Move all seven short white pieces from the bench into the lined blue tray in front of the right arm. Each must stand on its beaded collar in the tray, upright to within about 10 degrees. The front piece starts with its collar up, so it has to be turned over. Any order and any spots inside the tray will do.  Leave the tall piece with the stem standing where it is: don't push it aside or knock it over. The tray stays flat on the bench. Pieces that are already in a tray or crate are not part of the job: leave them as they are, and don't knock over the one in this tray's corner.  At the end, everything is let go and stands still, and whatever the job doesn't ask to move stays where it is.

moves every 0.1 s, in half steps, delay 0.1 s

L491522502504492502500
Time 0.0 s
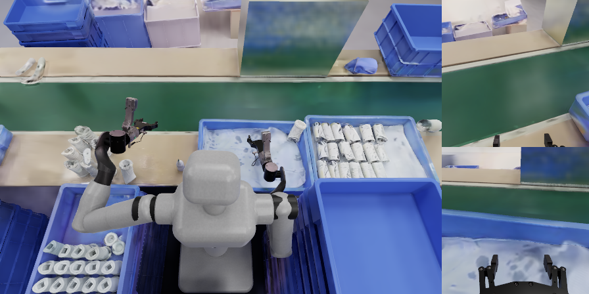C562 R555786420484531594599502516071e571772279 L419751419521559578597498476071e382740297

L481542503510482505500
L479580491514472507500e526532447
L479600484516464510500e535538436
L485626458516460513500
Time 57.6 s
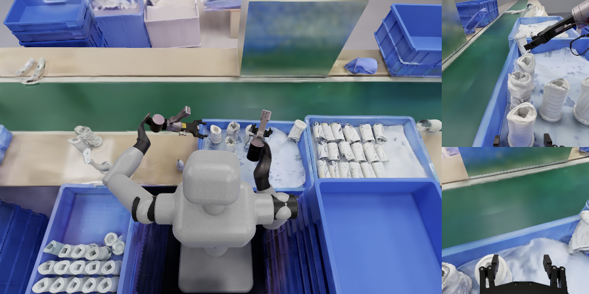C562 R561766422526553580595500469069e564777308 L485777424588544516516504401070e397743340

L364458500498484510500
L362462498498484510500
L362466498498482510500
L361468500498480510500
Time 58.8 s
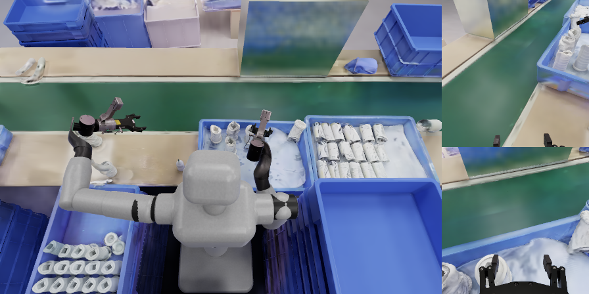C562 R561766422526553580595500469069e564777308 L403761424567556548556503417070e375719315

L354498492497466500500
L355502486497466500500
L359504478499464498500
L361506471499462498500
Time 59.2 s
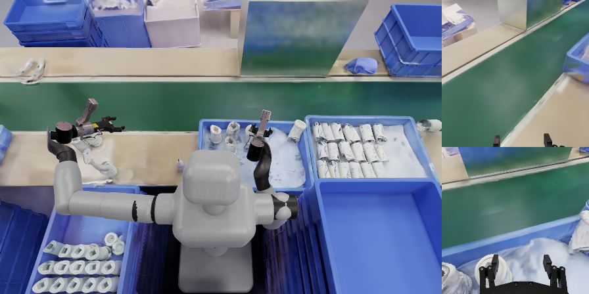C562 R561766422526553580595500469069e564777308 L371761422553556563576501435070e374715310

L360512458497462500500
L364514450497462500500
L368524436497460500500
L373528427497458500500
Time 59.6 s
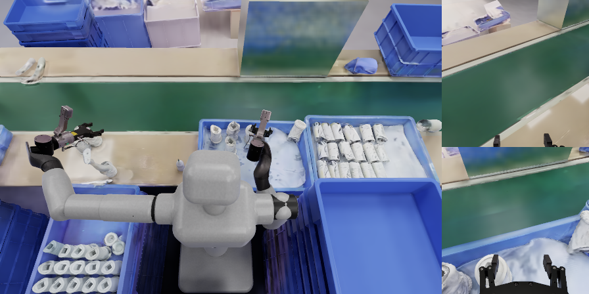C562 R561766422526553580595500469069e564777308 L345762413535555576591500458070e373710305

L378542420494458502500
L380548420494460502500
L400560440493466501500
L415562462496470501500
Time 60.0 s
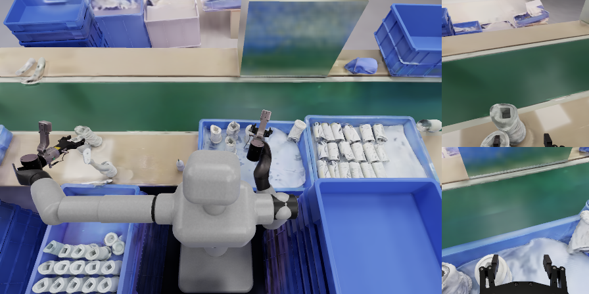C562 R561766422526553580595500469069e564777308 L324769401515556582598500482070e373705302

L454556495499482498500
L478552511499492498500
L494524518
L496502508
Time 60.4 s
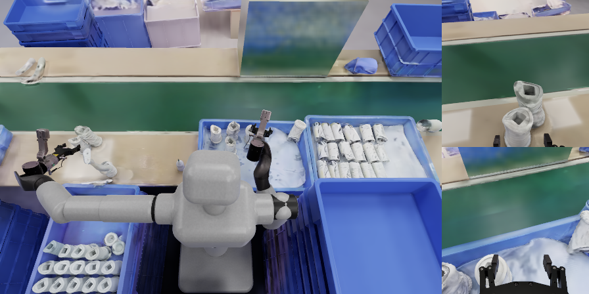C562 R561766422526553580595500469069e564777308 L315780400507557582600499492070e373713305

L496494501
L497496500
hold
hold
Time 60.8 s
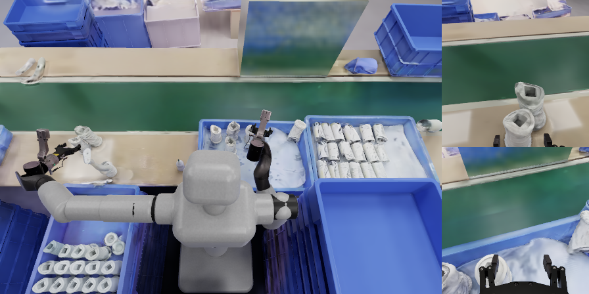C562 R561766422526553580595500469069e564777308 L315780400506557582600499493070e374715306

hold
L499518517
L498536535
L506542547
L505536543
L503524529
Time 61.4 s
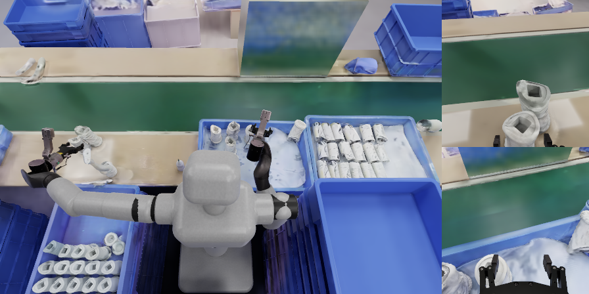C562 R561766422526553580595500469069e564777308 L315788406506558581600499493070e376724315

L502510521
L499502508501498502460
L500500506501498502460e499500496
L503502497500502500460
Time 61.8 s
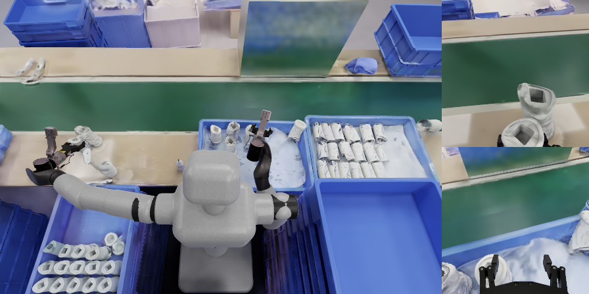C562 R561766422526553580595500469069e564777308 L315789409505556582600500494055e378727320

L502502499499502498460
L501502502500500500460
L501502502500500500460e498498494
L503502497
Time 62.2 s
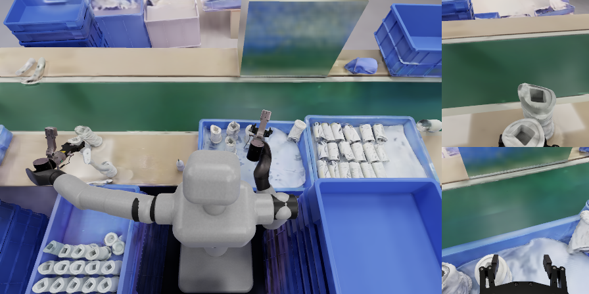C562 R561766422526553580595500469069e564777308 L315789408506556582600499493055e378727320

hold
hold
hold
L489484491
